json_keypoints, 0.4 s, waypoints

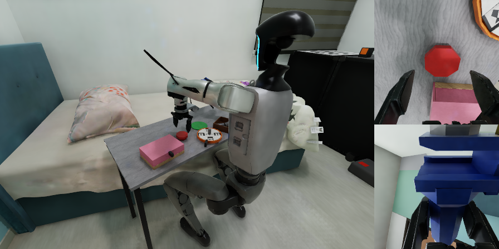R 444 -143 308, 79 36 49, 32 44 -84, 40. L 308 108 148, 1 0 -100, -99 -16 -1, 79. Camera -272 501 563, 70 -51 -49, -59 -81 0
{"right": {"points": [348.9, -186.4, 248.6, 434.1, -155.8, 332.9, 453.4, -129.6, 282.5]}, "left": {"points": [306.4, 109.0, 267.9, 258.6, 100.7, 147.5, 356.5, 116.1, 148.3]}}

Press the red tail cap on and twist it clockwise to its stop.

{"right": {"points": [349.9, -187.0, 251.2, 440.6, -147.6, 319.8, 447.2, -138.7, 303.1]}, "left": {"points": [305.6, 110.2, 265.4, 256.9, 103.3, 145.2, 355.1, 118.9, 145.6]}}
